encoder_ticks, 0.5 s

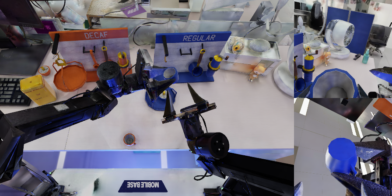R joints 47 75 14 84 25 136, 276 -110 268, 88 33 34, -11 85 -52, 62. L joints -38 98 59 44 36 -11, 327 -82 275, 27 -96 6, -95 -25 19, 48. Camera 0 -5 716, 48 -2 -88, 1 -100 2
2583,2899,2211,3002,2333,3597,62,1613,3167,2719,2550,2460,1926,48

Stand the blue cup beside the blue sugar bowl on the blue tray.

2552,2675,2170,2720,2348,3302,62,1716,3205,2708,2378,2561,2138,30
